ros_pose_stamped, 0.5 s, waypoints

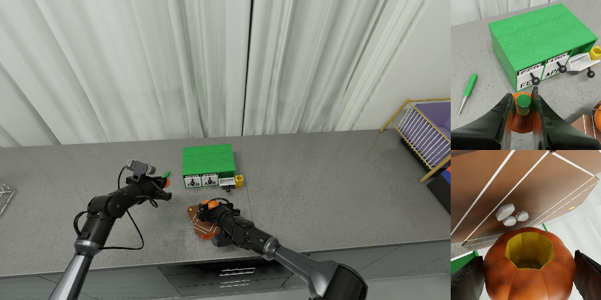R 336 2 118, 70 43 -57, -22 89 41, 70. L 381 154 233, 73 -39 -57, -47 -88 1, 11. Camera -50 -27 854, 66 -4 -75, -7 -100 0
right_pose: {position: {x: 0.3357, y: 0.0024, z: 0.1181}, orientation: {x: -0.016, y: 0.886, z: 0.238, w: 0.397}}
right_gripper: {position: 0.0697}
left_pose: {position: {x: 0.3812, y: 0.1539, z: 0.2325}, orientation: {x: 0.860, y: -0.211, z: 0.450, w: 0.114}}
left_gripper: {position: 0.0107}

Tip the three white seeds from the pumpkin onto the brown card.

right_pose: {position: {x: 0.3371, y: 0.0000, z: 0.1227}, orientation: {x: 0.013, y: 0.886, z: 0.249, w: 0.392}}
right_gripper: {position: 0.0560}
left_pose: {position: {x: 0.3813, y: 0.1538, z: 0.2327}, orientation: {x: 0.860, y: -0.211, z: 0.451, w: 0.114}}
left_gripper: {position: 0.0000}
